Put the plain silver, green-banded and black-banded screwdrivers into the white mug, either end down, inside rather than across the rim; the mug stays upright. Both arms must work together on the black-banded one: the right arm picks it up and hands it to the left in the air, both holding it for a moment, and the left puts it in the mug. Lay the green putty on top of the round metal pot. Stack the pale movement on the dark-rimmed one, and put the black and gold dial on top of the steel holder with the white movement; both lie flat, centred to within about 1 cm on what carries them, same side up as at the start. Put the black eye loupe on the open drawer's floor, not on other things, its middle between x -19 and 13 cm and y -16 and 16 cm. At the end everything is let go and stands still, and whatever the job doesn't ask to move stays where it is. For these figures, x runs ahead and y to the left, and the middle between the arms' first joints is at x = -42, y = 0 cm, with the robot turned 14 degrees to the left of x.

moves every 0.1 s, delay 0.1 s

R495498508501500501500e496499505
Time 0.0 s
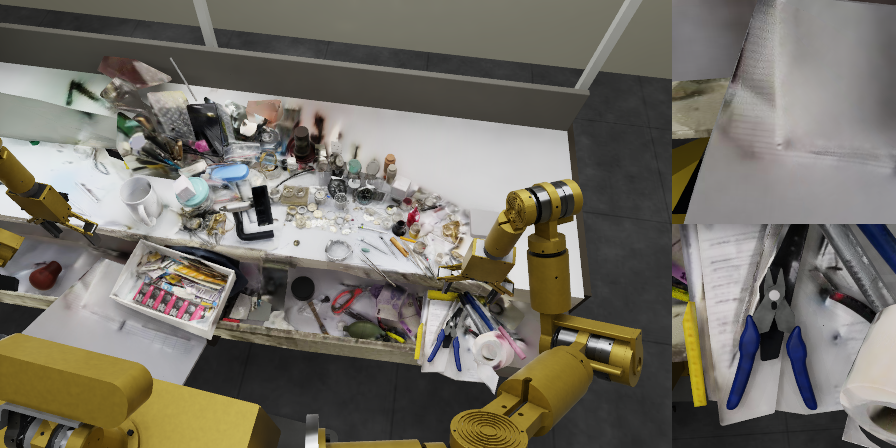C560 R575764350499600498597500475092e599711309 L342762388500600501597500477091e300716371

R482495526503502502500e483497516
R464485550505502504500e467491532
R447472566507501504500e451480544
R436459573508500502500e440468549
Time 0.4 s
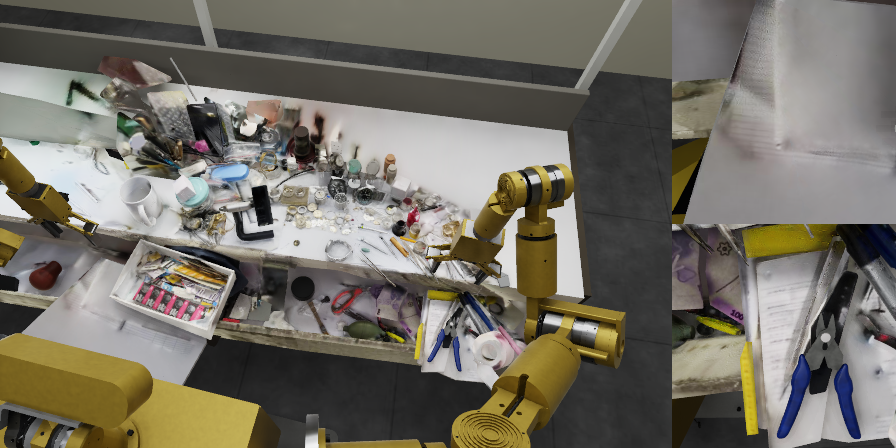C560 R566759365496600504596505472092e591708316 L342762388500600501597500477091e300716371

R432449570509497499500e434456546
R436444559509496496500e435450536
R444444546509495493500e439449526
R457452531507495492500e451456515
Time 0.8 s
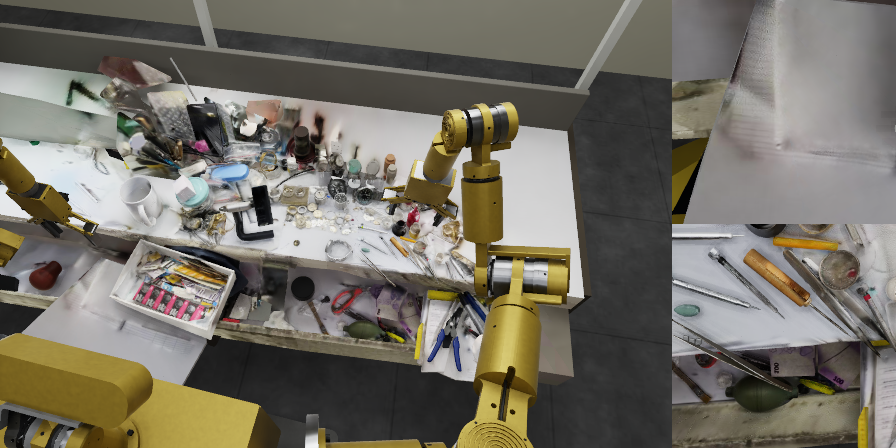C560 R539735394500598519597505476092e565690333 L342762388500600501597500477091e300716371

R474470517504497494500e469472507
R490489506502499498500e488490502
R498500501
R502504499
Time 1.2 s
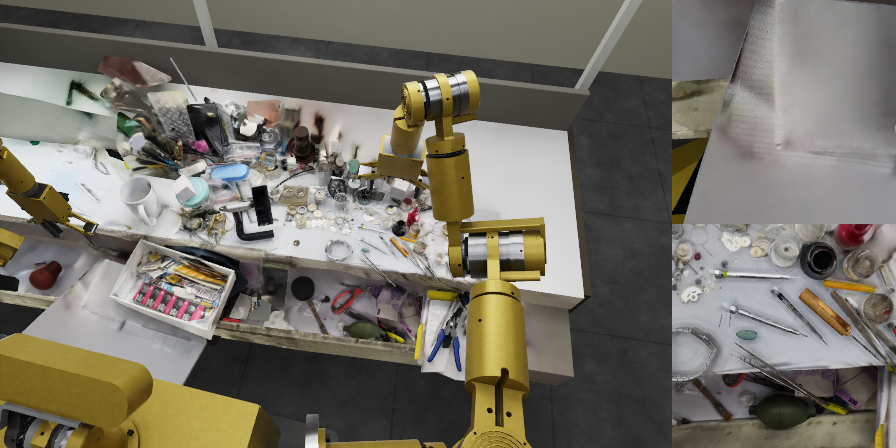C560 R532727399504597523598501479092e555680336 L342762388500600501597500477091e300716371

R502504499
R502504500
R502504500
R501503499
R500502499
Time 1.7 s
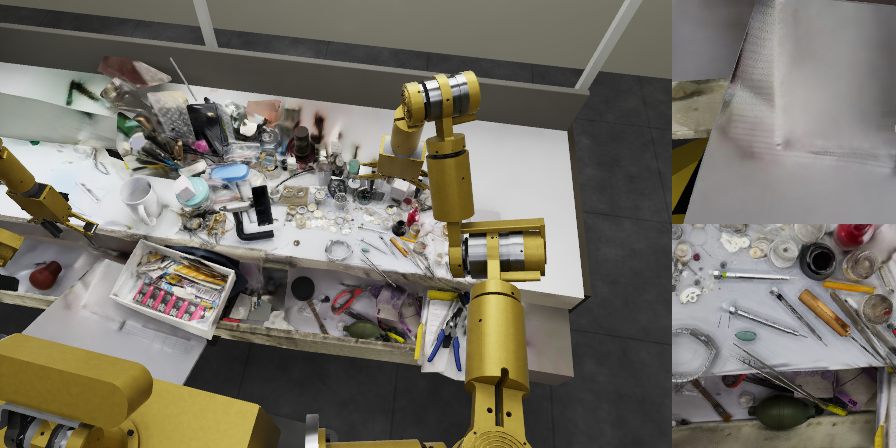C560 R532727399504597523598501479092e555681336 L342762388500600501597500477091e300716371

hold
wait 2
R501502503500504501500e497501500
R502509509500515505500e493505501
R504520514499527509500e488511501
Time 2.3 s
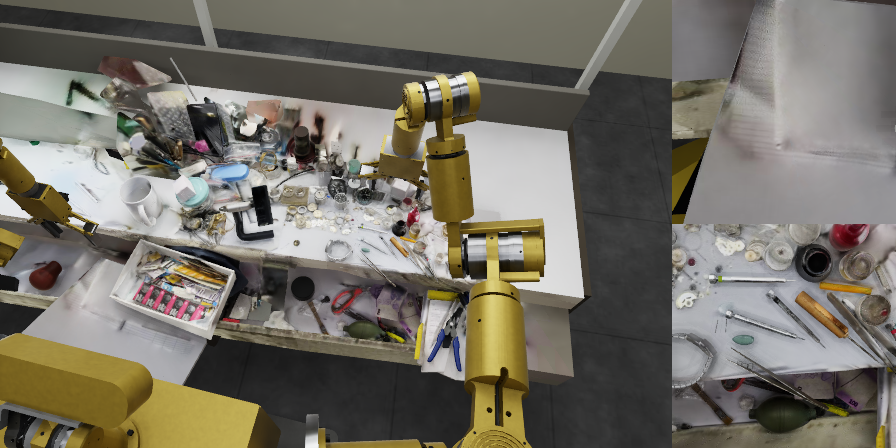C560 R534729401504597523595504468092e554682336 L342762388500600501597500477091e300716371

R508532514497536510500e484515500
R511543508494540510500e482517500
R513551499491539509500e482518499
R511552492491535507500e484517498
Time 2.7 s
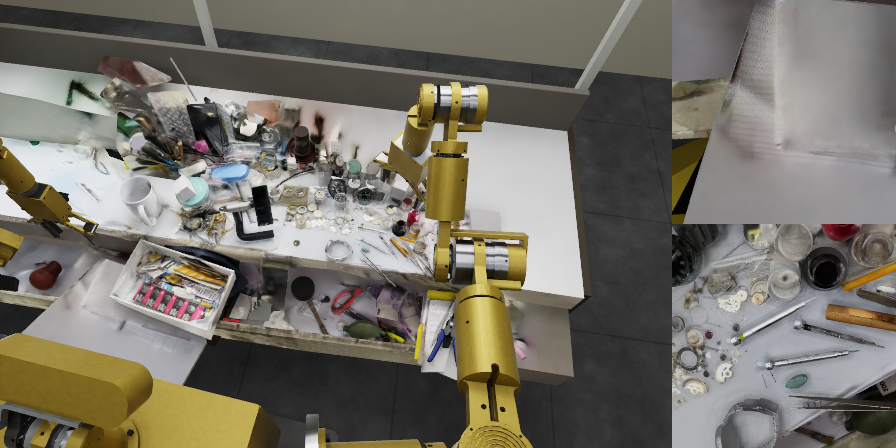C560 R540745406501599515559511420092e548688336 L342762388500600501597500477091e300716371

R506547487491527504500e487516498
R502531489494516502500e492509499
R499512495497506502500e497505499
R500503498
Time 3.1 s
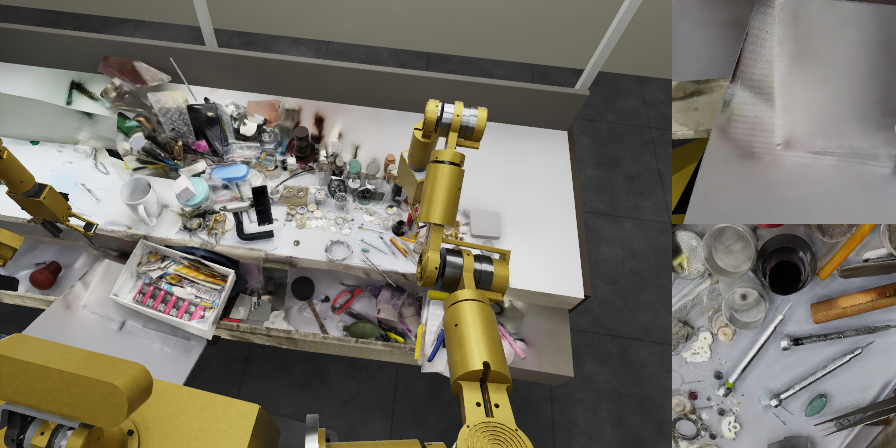C560 R542759402499600506535505406092e544692336 L342762388500600501597500477091e300716371

hold
hold
hold
hold
R499505500501500500460
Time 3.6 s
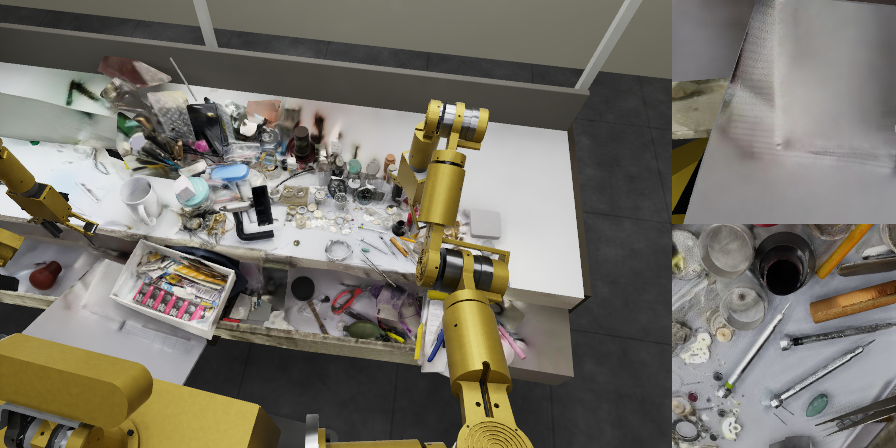C560 R542759402499600505535505406092e544693336 L342762388500600501597500477091e300716371

R498510500500500500460
R499512500500500499460
R498511499500500500471
R498512499500500500488
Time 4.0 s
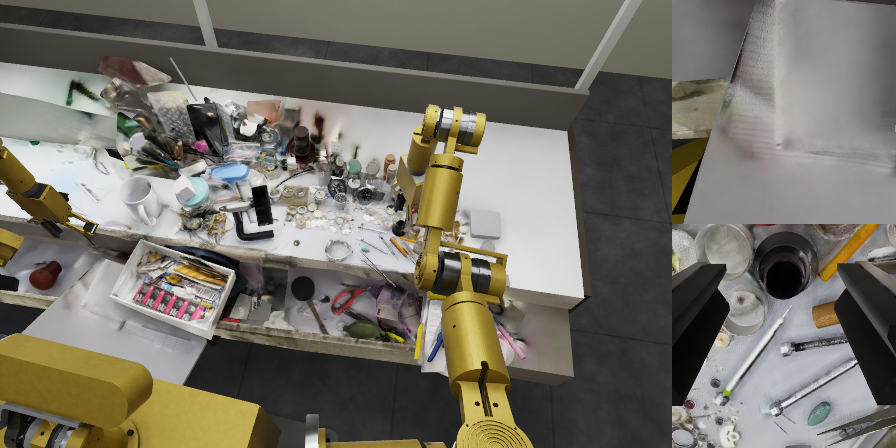C560 R542762402499600506535506406041e543695335 L342762388500600501597500477091e300716371

R499512499
R499512499
R500512499
R500510499
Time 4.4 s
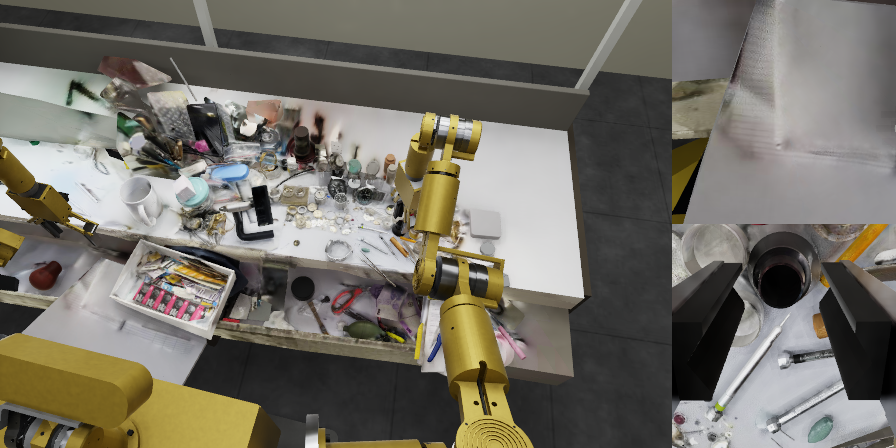C560 R542767402500600506535506406033e543698334 L342762388500600501597500477091e300716371

R500507499
R500503500500500500476
R500501500500500500476
R500500500500500500486
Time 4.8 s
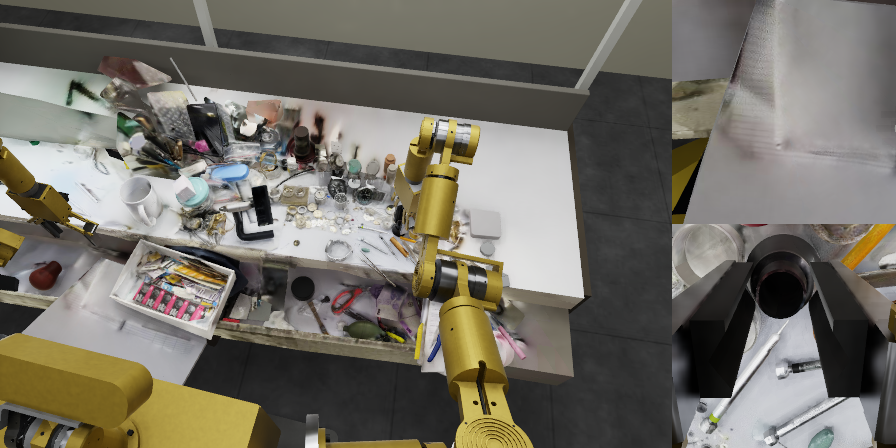C560 R542769402500600506535506406020e543700334 L342762388500600501597500477091e300716371

R500500500500500500489
R500500500500500500489
R500500500500500500489
R500494499
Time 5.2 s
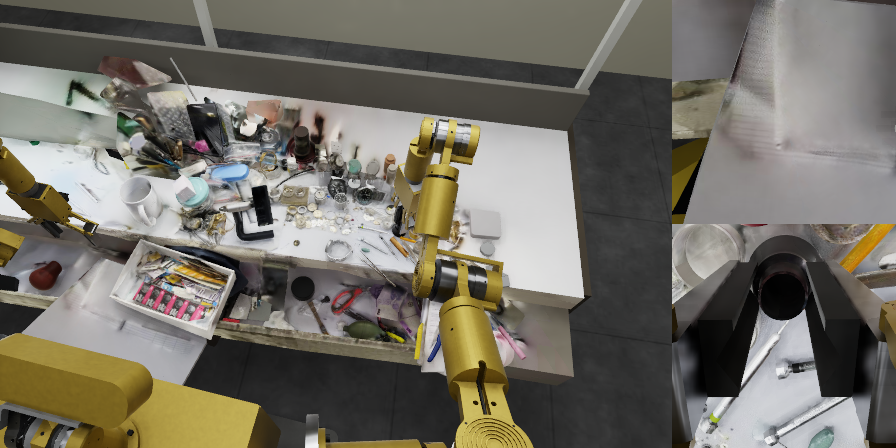C560 R542769402500600506535506406020e543699334 L342762388500600501597500477091e300716371

R500488500
R500492501
R500491501
R500488500
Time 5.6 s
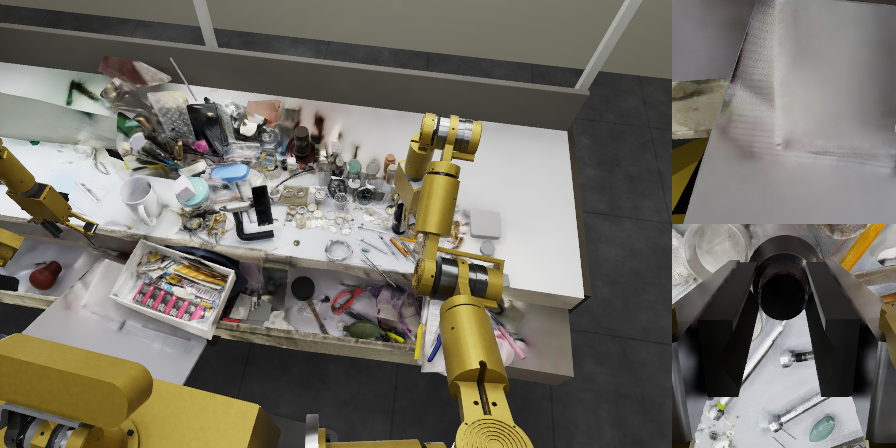C560 R541765402499600506535506406020e543698335 L342762388500600501597500477091e300716371

R500491501
R500491501
R500488500
R500491501
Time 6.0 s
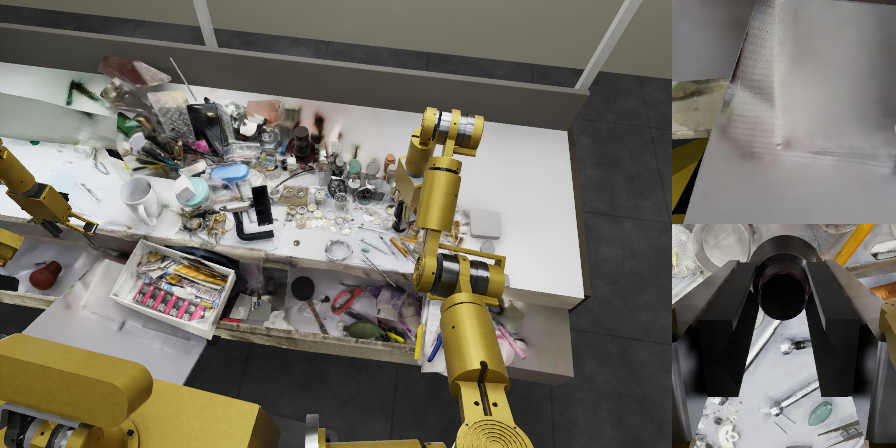C560 R541761402499600506535506406020e543695335 L342762388500600501597500477091e300716371

R500490501
R500487500
R500491501
R500497501
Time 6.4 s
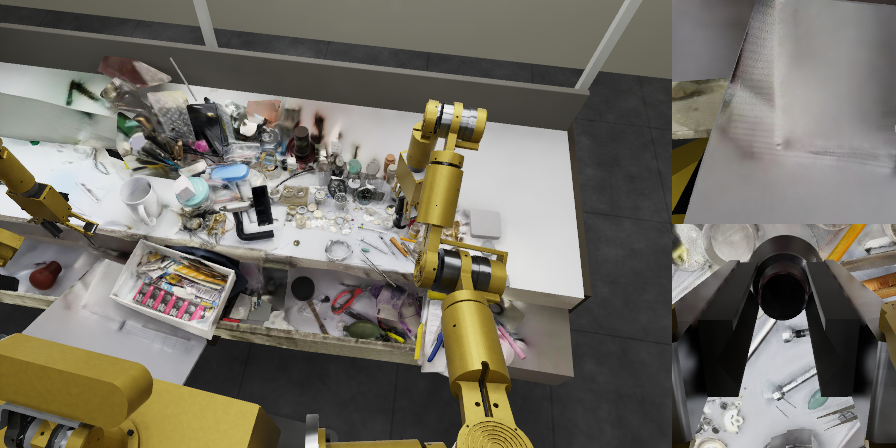C560 R541757402499600506535506406020e543693336 L342762388500600501597500477091e300716371

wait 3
R498499500e499499500
R491497501502498498490e496502499
R480493501504495497490e492506498
R469491500505491496490e489508496
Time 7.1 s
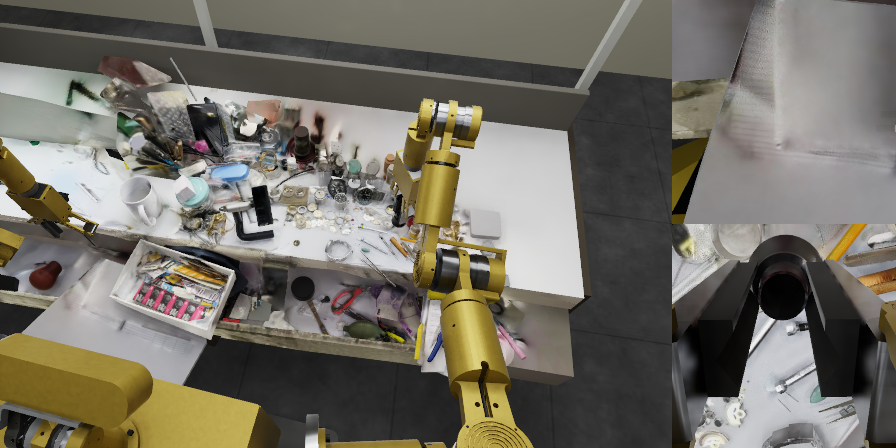C560 R539756402501600508537507407020e542693335 L342762388500600501597500477091e300716371

R460490496505488494490e486509495
R450490490506485493490e484512494
R442492482507483494490e484515492
R437496472507480493490e483517491
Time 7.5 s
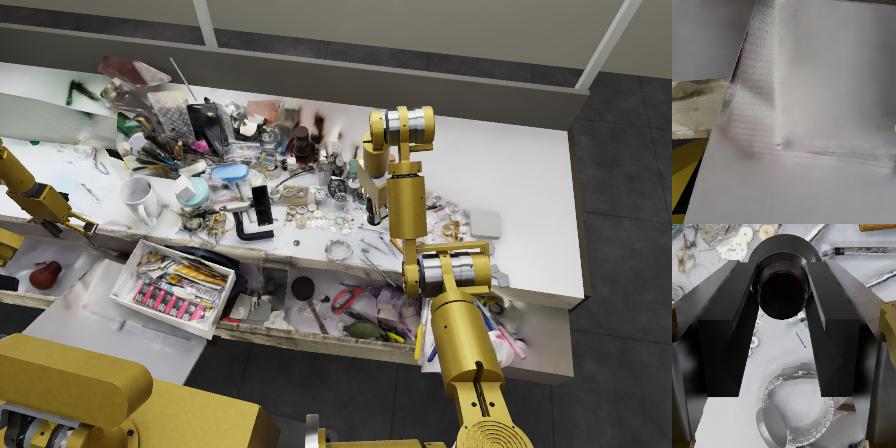C560 R517751398507598519557511418020e535698333 L342762388500600501597500477091e300716371

R438501463506477493490e484515490
R440505454504475493490e485514490
R448509448503476492490e485513490
R458510447503477492490e487511491
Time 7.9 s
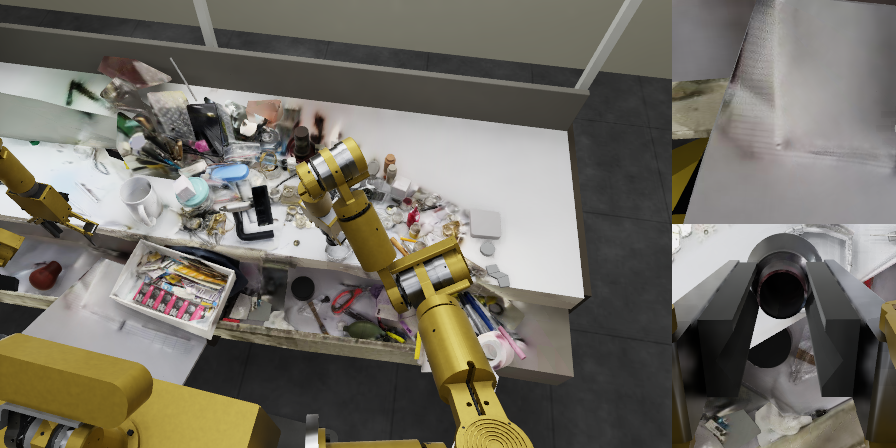C560 R495752382509596527579509440020e530703330 L342762388500600501597500477091e300716371

R468511449502479493490e490510492
R478511456501482494490e492508493
R486509466501486496490e495507495
R493506480501492497490e497504497
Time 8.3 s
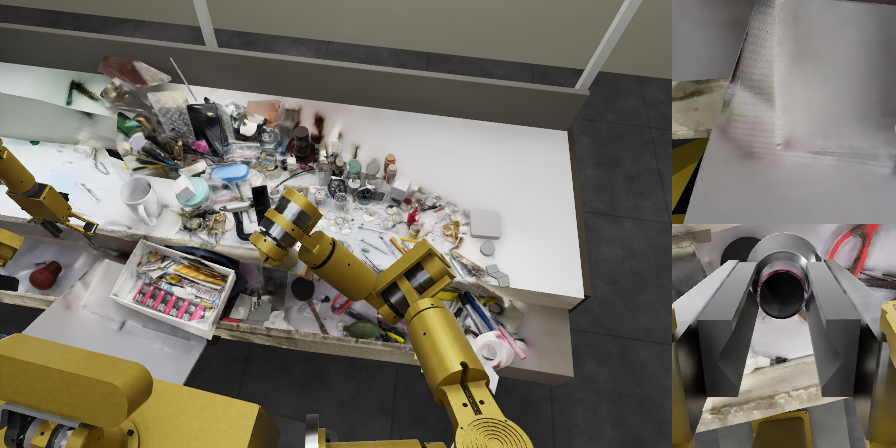C560 R482756362510594532594502465020e526707327 L342762388500600501597500477091e300716371

R497502492500497499490e498501499
R499500498
hold
hold
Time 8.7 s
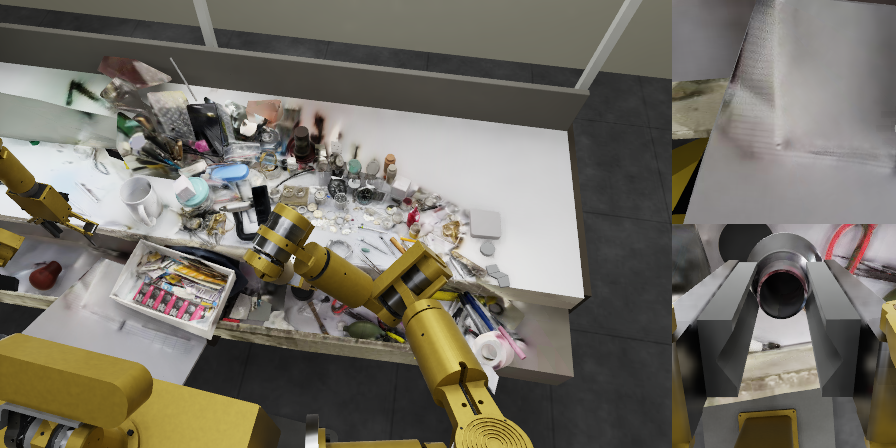C560 R481757358510594533595500470020e526708326 L342762388500600501597500477091e300716371

hold
R499506500499499500490e502502500
R496522501497496500490e508506499
R494541501493494500490e515511499
R496560498489494501490e521515498
R498572494487495503490e527518496
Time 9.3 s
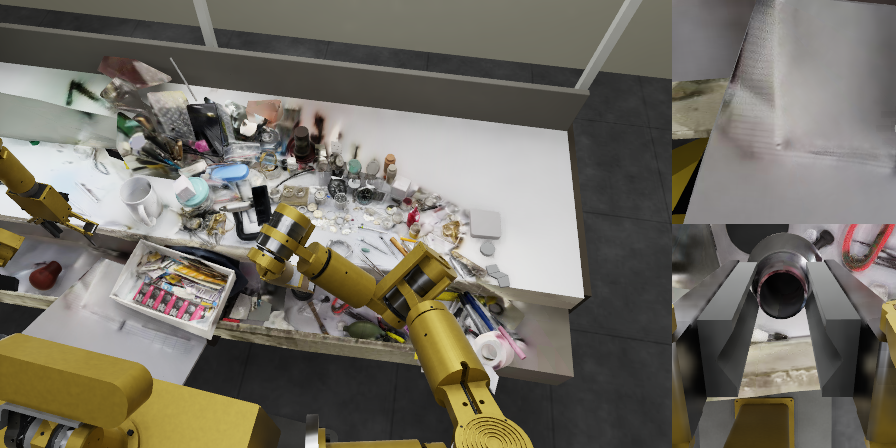C560 R477773359505597525598501478020e531712325 L342762388500600501597500477091e300716371

R503577490486497504490e529518495
R508575488487500504490e528517494
R510565489490502504490e525515494
R511552490492502504490e521512494
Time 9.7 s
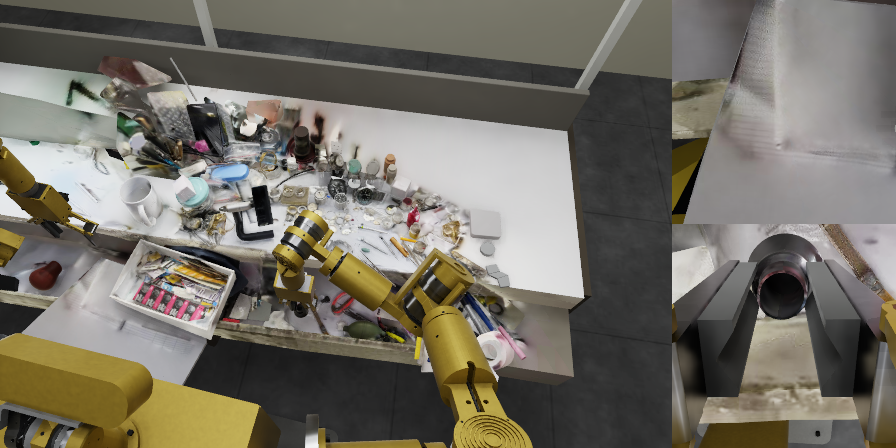C560 R476802355497600508598505480020e540718323 L342762388500600501597500477091e300716371

R508531494495502502490e513507496
R507512498e505502499
R502502499
hold
